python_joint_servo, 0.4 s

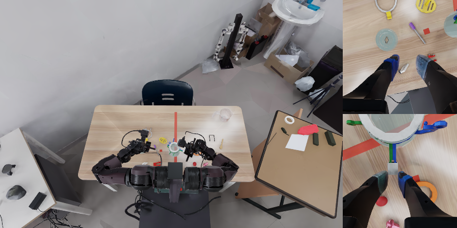R joints 28 37 -57 92 38 24 -46, 259 -66 81, 14 37 -92, 93 -36 -1, 13. L joints -29 -72 47 120 -68 27 53, 262 194 185, 41 -11 -91, -26 -96 0, 24. Camera -195 22 1337, 51 1 -86, 2 -100 0
right.servo_j([0.493, 0.647, -0.991, 1.601, 0.659, 0.420, -0.809])
right.gripper.move(0.013)
left.servo_j([-0.503, -1.248, 0.812, 2.093, -1.190, 0.469, 0.917])
left.gripper.move(0.024)

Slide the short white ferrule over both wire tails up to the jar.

right.servo_j([0.501, 0.604, -0.994, 1.590, 0.645, 0.394, -0.830])
right.gripper.move(0.000)
left.gripper.move(0.025)
